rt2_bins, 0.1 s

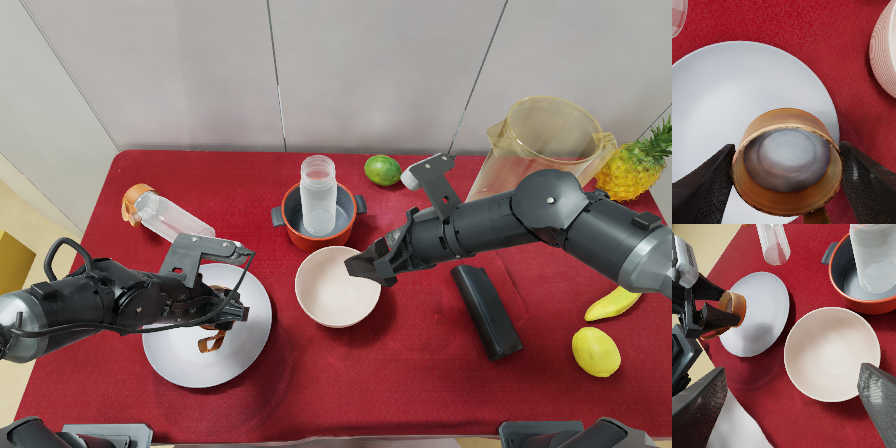R 244 -66 235, 18 68 -72, 64 -63 -44, 90. L 213 171 114, 31 -19 -93, -24 -96 12, 68. Camera -2 -1 702, 53 -2 -85, -1 -100 2

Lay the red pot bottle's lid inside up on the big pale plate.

0 127 126 126 124 121 133 25 125 133 125 134 135 126 123
